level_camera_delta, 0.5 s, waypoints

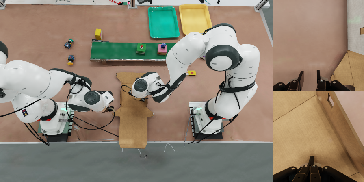R 12 1108 328, -5 99 11, 86 10 -50, 0. L -199 1063 224, 1 100 4, 100 -1 -4, 30. Camera 1124, 1 95 33, 100 -1 0

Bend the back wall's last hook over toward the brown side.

R500508500500500500500 L506521489494498500500
